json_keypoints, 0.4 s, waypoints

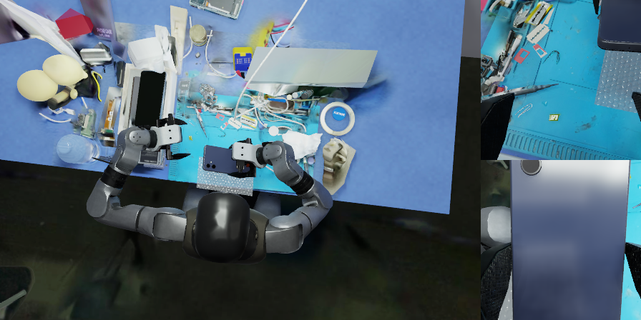R 177 8 96, -17 76 -62, 98 6 -19, 75. L 226 140 135, 13 -72 -68, -98 -21 4, 82. Camera 134 -21 1409, 4 0 -100, 9 -100 0
{"right": {"points": [197.1, -83.7, 170.6, 130.6, 5.3, 105.1, 223.3, 10.8, 86.8]}, "left": {"points": [210.5, 226.7, 217.1, 175.9, 129.4, 137.4, 275.6, 151.2, 133.0]}}

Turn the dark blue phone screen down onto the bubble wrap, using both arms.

{"right": {"points": [177.3, -43.0, 181.6, 135.3, 5.7, 76.8, 187.8, 17.5, 75.1]}, "left": {"points": [212.6, 231.4, 212.0, 183.6, 135.7, 128.3, 282.3, 162.4, 126.1]}}
